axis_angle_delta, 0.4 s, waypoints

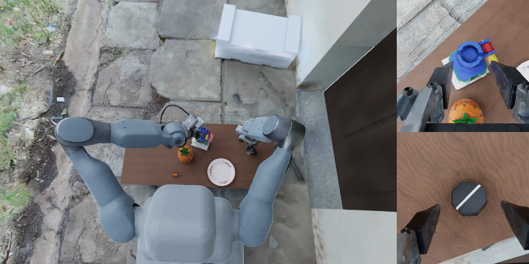R 399 -366 200, -15 -25 -96, 86 -52 1, 69. L 440 -30 438, 37 -34 -86, -68 -73 0, 42. Camera 70 -38 1529, 31 1 -95, 3 -100 0

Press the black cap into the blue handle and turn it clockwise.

right position: -0.5 -0.7 -2.5; rotation: -0.29 0.93 0.24 0.2; gripper: 7.0
left position: 0.0 0.0 0.0; rotation: -0.41 0.49 0.77 0.1; gripper: 4.2
